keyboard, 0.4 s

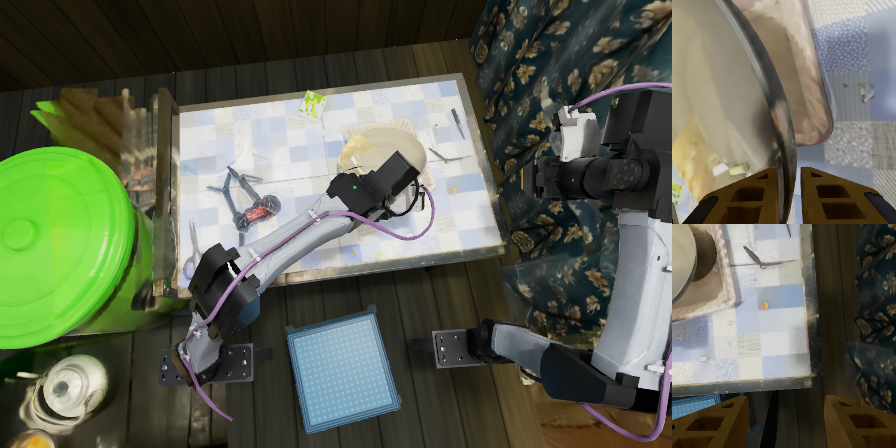R 345 563 267, -3 89 45, 100 0 7, 34. L 88 747 314, 23 86 46, 1 47 -88, 7. Camera 876, -1 95 31, 100 1 0

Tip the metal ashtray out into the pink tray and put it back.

L> d43 r4 s21 k3 e7 l6 x7
